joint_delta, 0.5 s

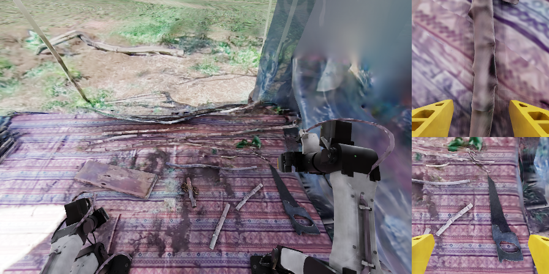R joints -14 76 96 -82 -7 -12, 274 -376 308, 49 1 -87, 1 -100 0, 94. L joints 25 44 12 -28 -8 -13, 162 432 12, 39 34 -86, 65 -76 0, 53. Camera -50 -60 838, 64 1 -77, 1 -100 0

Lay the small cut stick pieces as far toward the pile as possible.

L503511490513509510499
